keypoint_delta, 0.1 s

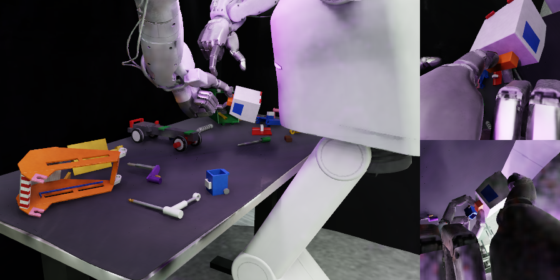R 51 102 1143, 28 94 -20, 84 -13 53, 89, tips -52 -44 202, -52 -148 200, -18 -75 99, 1 -78 91, 19 -87 80. L 52 167 1037, 96 16 21, -22 93 29, 12, tips -39 85 193, -39 105 194, -17 75 101, 3 76 93, 21 82 84. Camera 338, 0 26 97, 100 0 0

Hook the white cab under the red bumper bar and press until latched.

R507495480498504503494504526t500499500i500500500 L500500500503489496497512503t500500500
